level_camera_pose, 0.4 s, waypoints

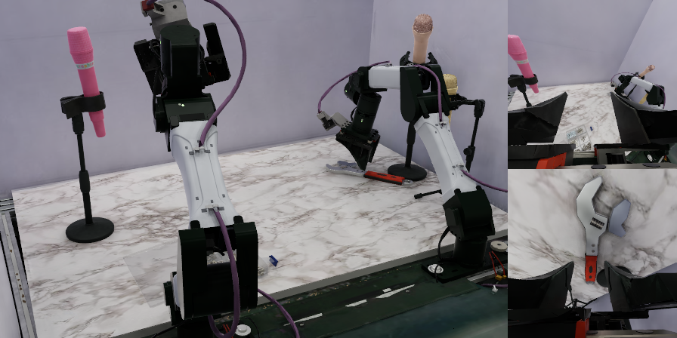R 309 626 1529, -19 98 7, 43 2 90, 59. L -114 232 1046, -6 -25 97, 97 -23 0, 87. Camera 671, 0 39 92, 100 0 0
R577656632481598507543502590059 L471558511494475597597477500087

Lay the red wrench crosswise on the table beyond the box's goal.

R581662630482598507546502589058
